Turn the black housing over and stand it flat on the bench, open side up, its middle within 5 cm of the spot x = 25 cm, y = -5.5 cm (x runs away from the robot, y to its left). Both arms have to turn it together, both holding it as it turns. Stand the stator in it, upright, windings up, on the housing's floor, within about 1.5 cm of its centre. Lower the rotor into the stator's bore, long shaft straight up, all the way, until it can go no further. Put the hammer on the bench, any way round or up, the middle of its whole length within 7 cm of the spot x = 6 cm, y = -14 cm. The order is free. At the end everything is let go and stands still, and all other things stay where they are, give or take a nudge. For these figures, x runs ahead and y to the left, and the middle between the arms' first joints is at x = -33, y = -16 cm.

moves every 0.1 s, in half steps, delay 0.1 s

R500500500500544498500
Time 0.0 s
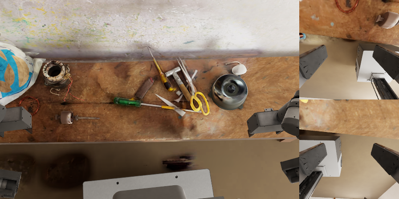C570 R597761316499600497599501511086e630733286 L389761315499600497599501514086e378731272

R498498504500590498500 L504500502
R498498504500600500500e494502501 L504500502
R498498502500600500500e504498500
R500498502500600498500
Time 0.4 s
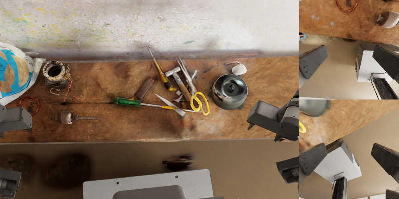C570 R597762316499600496581498441086e627735286 L389761315499600496599501514086e378731272

R498498504500554498500e500498502 Le502500502
R498498504500556500500e508494503
R500498504500546500500e512492501 Le500500500
R498498504500554500500
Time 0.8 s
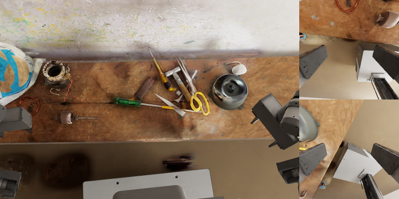C570 R597762315499600495551496414086e627735286 L389761315499600496599501513086e378731272

R500496504500590498500
R498498502500600498500
R498498502500600498500e500500500
R498498504500600498500e508494503
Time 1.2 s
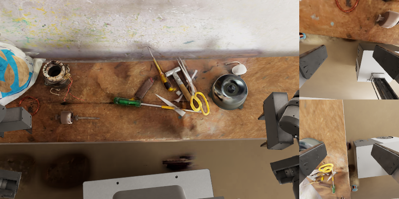C570 R597762316499600496476495403086e622737286 L389761315499600496599501513086e378731272

R500498504500598498500
R498498504500600498500
R498498502500600498500e486504503
R498498502500600498500e504498502
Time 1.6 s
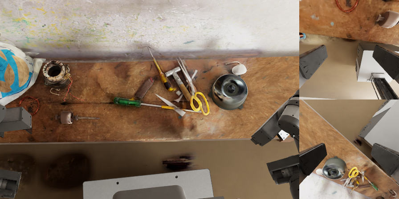C570 R597761316499600496415497448086e620738286 L389761315499600496599501513086e378731272

R500498504500600498500
R498498504500554500500
R498498504500510502500e506496503
R500498504e510496501
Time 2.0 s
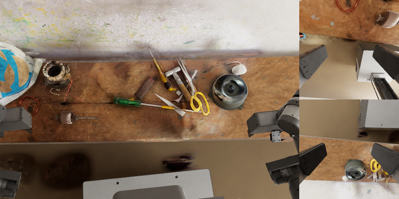C570 R597761316499600496401498489086e620738286 L389761315499600496599501513086e378731272

R500498504
hold
hold
R495498506e500498502
R486502517502500502500e497496508
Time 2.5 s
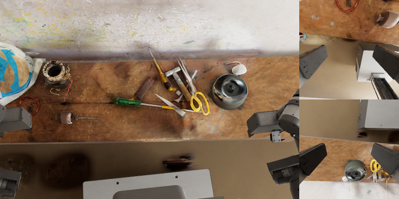C570 R597762316498600496401498489086e620737286 L389761315499600496599501513086e378731272

R472508533501500506500e493494513
R461512550499500506500e488488521
R453514563501500506500e483484526
R450518575503500508500e481482528
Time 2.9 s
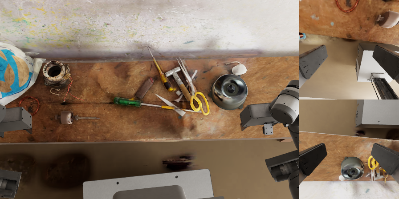C570 R591764324495600496401494489086e619736289 L389761315499600496599501513086e378731272

R447522585503500508500e481478532
R452524592506500505500e478474534
R457526600508502503500e476472536
R465526601510502501500e476470534
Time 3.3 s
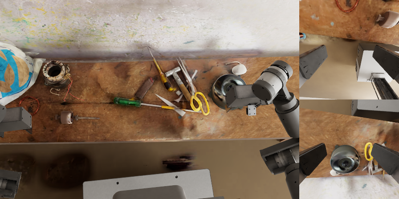C570 R580769343490599498401490489086e615731296 L389761315499600496599501513086e378731272

R477526602512502499500e477470532
R487524601515502495500e477470530
R498522592513502493500e479470526
R505518583513502493500e481472524
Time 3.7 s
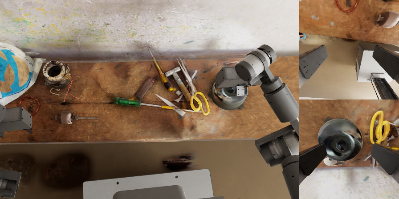C570 R576775364492599508401493490086e610725302 L389761315499600496599501513086e378731272

R508512575513502493500e484476520
R512508562511500495500e486478517
R512504543509500495500e491484511
R507502527504500496500e493490507
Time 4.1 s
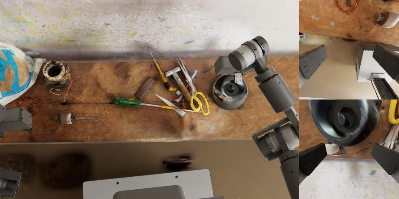C570 R578778378496599516401498490086e606720306 L389761315499600496599501513086e378731272

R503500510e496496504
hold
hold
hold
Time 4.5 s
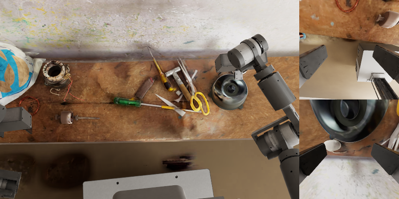C570 R579778381498599517401499490086e605720307 L389761315499600496599501513086e378731272

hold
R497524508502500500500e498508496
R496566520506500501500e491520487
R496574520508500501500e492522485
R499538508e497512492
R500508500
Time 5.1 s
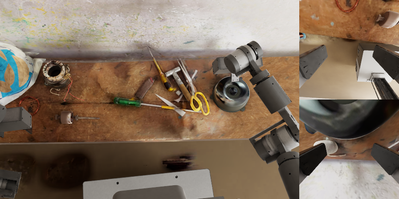C570 R578789384497598521400499490086e604722305 L389761315499600496599501513086e378731272

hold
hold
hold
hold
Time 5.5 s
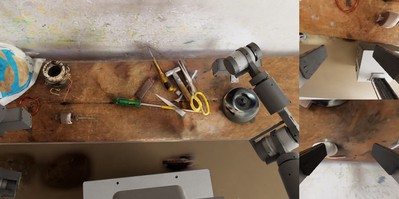C570 R578790384497598521401499490086e604723305 L389761315499600496599501513086e378731272

hold
R512500483494500499500e508502497
R538502444484502498500e529510489
R557502417476500497500e544516481
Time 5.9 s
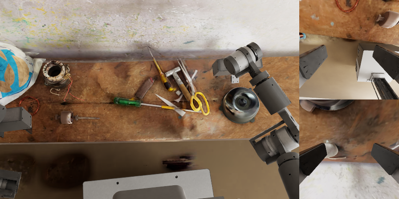C570 R580789381498598519401500489086e605723304 L389761315499600496599501513086e378731272

R550500429480500498500e536512484
R521500468492500499500e517506492
R505500494
hold
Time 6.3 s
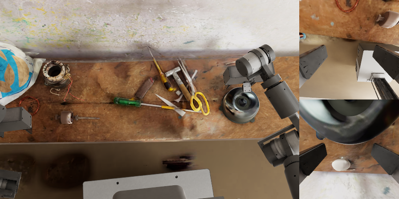C570 R588789371499600508401500490086e612725302 L389761315499600496599501513086e378731272

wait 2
R503500488
R504500478500502500500
R505502472
R505500472
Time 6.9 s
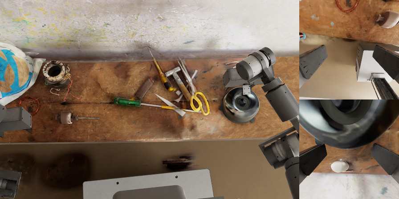C570 R587789368498600508401499490086e613727300 L389761315499600496599501513086e378731272

R505500472500502500500
R505502472
R505502472
R505500474500502500500
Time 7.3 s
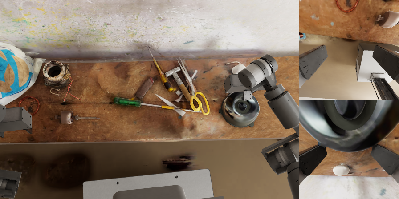C570 R588789362499600509400499491086e616730296 L389761315499600496599501513086e378731272

R505500474
R505502472
R505502472498502500500
R505502472
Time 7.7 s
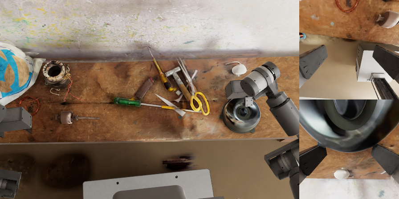C570 R589789356498600508400499492086e618733292 L389761315499600496599501513086e378731272

R505500474
R505500472500502500500
R505500472
R505502474
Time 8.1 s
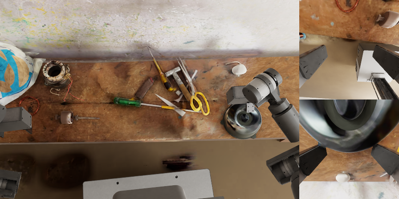C570 R590789350498600508400499493086e620735289 L389761315499600496599501513086e378731272

R505502472500502500500
R505500472
R504500476
R504502480
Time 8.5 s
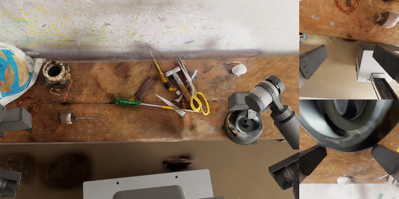C570 R590789345498600508400499494087e622737285 L389761315499600496599501513086e378731272

R504502484
R501500486
R501488494504496500500
R502478502508492501500
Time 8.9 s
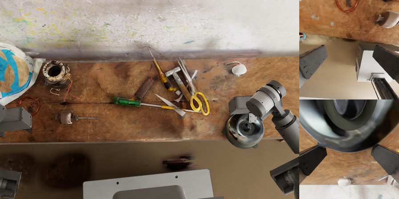C570 R591788342498600508400499493087e624738282 L389761315499600496599501513086e378731272

R506474505510488501500
R506476505512486501500
R510478497514482505500
R515482492515478508500
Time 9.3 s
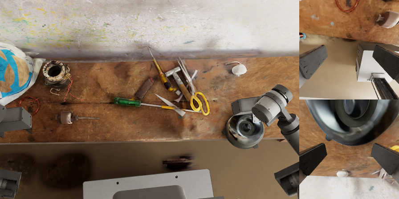C570 R592782343495598518402498482087e629738278 L389761315499600496599501513086e378731272

R519488488515478508500
R520492484513478507500
R520494484513480509500
R520494484515480510500
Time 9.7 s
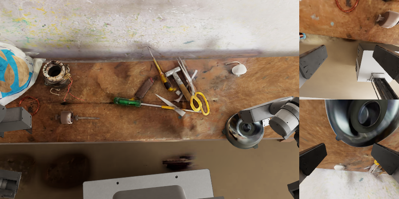C570 R596780340484595527407495465087e638738268 L389761315499600496599501513086e378731272

R520496482513478509500
R520496482513478509500
R520494482513478509500
R520494482513478509500
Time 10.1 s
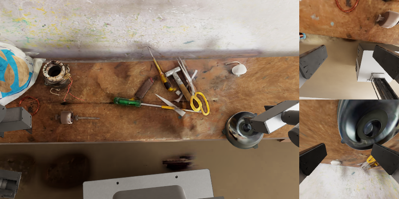C570 R600779336472590533415493448086e646737254 L389761315499600496599501513086e378731272

R520494482513480509500e518492440
R520494482513480509500e514494443
R518492484513482509500
R518490484513484511500
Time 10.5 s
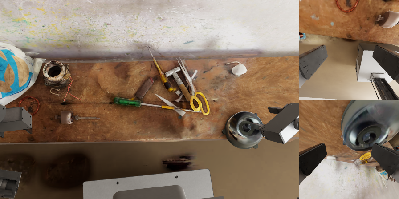C570 R603777333462585537424493436086e650735243 L389761315499600496599501513086e378731272

R518492484513488511500
R516492482513490511500
R516488482513492511500
R518488482513494513500
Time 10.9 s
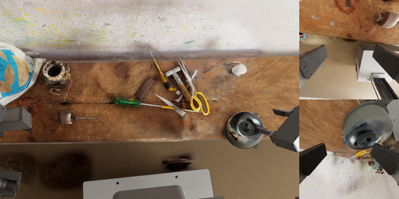C570 R607775330451577541431495428086e651733233 L389761315499600496599501513086e378731272

R516488484513496513500
R514486483510500515500
R514486483510502515500
R514486485510502515500
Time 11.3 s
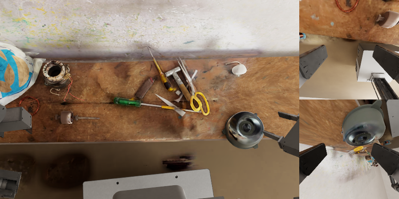C570 R610772326443567546433495426086e649732224 L389761315499600496599501513086e378731272

R514484485510504515500
R514484483510504515500
R514486483510504515500
R514484485510504515500
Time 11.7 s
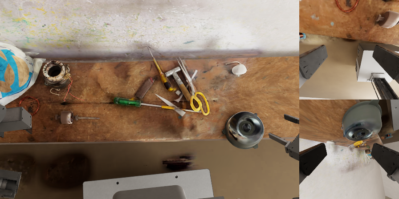C570 R614768323436555554432493427086e645734217 L389761315499600496599501513086e378731272

R514484485510504517500
R514484485510504517500
R507490491507504509500
R500498496
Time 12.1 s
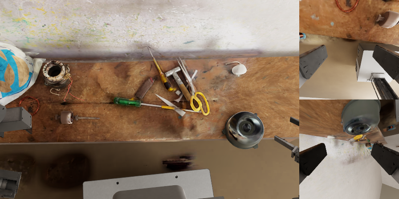C570 R616765320433545559431491428086e641735213 L389761315499600496599501513086e378731272

hold
hold
hold
R496504498497504510500e492504499
R483518492488516535500e467516488
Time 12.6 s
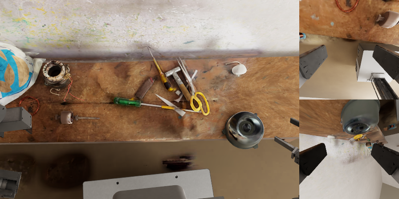C570 R616765320432543560430489429086e637737211 L389761315499600496599501513086e378731272

R470536483475532566500e430528473
R461548474467546589500e399532461
R455554467463554605500e378526455
R456562457462558613500e366516456
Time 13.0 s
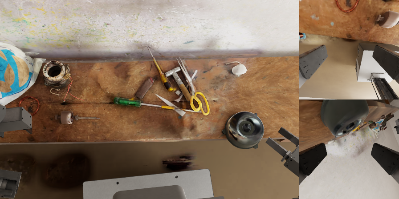C570 R608775315436516575438432461086e620741205 L389761315499600496599501513086e378731272

R459566451462558609500e365502460
R463566450466554597500e377490467
R469554454476544576500e404486478
R479534470485526547500e443490490
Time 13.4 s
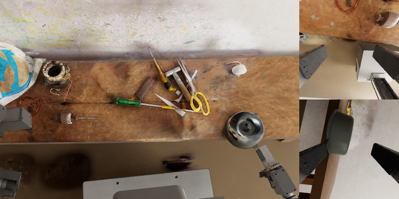C570 R601787306461500592487401495086e598741199 L389761315499600496599501513086e378731272

R491512489494510517500e478496496
hold
hold
hold
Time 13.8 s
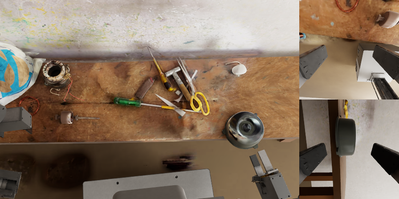C570 R600790303469500595501400500086e592740198 L389761315499600496599501513086e378731272

hold
R493504527e509508511
R476510578e521520528
R469508587e523522533
R483502544e512512517
R499500508
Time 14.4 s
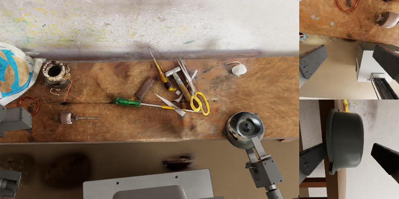C570 R595791316469499595501400500086e595743202 L389761315499600496599501513086e378731272

R500500500
hold
hold
R500500500500500500460
R500500500500500500460
